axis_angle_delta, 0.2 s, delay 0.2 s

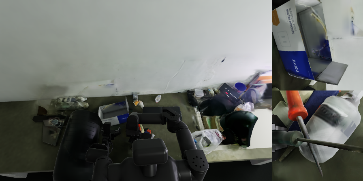R 279 72 44, 0 0 -100, -97 24 1, 25. L 363 231 153, 82 -11 -57, -14 -99 -1, 107. Camera -102 43 1290, 57 -1 -82, -5 -100 -2

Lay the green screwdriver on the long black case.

right position: 0.2 0.2 4.5; rotation: -0.69 -0.61 0.39 0.7; gripper: 0.0
